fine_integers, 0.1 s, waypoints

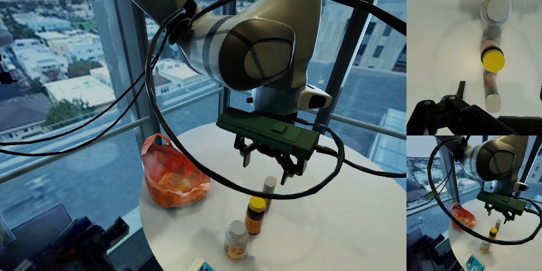R 508 -250 200, 2 -1 -100, 0 100 -1, 88. Camera 160 -364 516, 65 55 -53, 65 -76 0
50777,-25011,19999,38,31222,-146,8800

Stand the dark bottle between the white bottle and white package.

50366,-24835,22399,-203,31395,-30,8793
